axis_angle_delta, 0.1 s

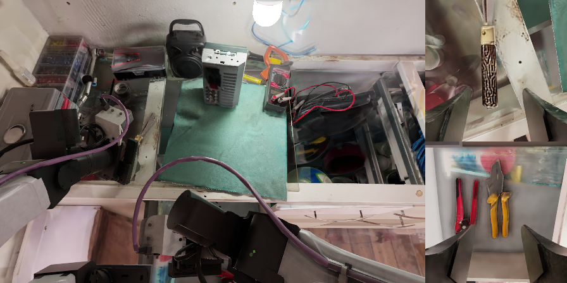R 86 28 32, -1 55 -83, 100 1 -1, 60. L 270 213 21, 54 -28 -79, -42 -91 4, 66. Camera 77 -7 568, 41 1 -91, 1 -100 0

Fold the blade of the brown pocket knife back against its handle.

right position: 0.0 0.0 0.0; gripper: 6.1
left position: 1.3 0.4 -0.2; rotation: 0.44 -0.75 0.49 3.2; gripper: 6.6
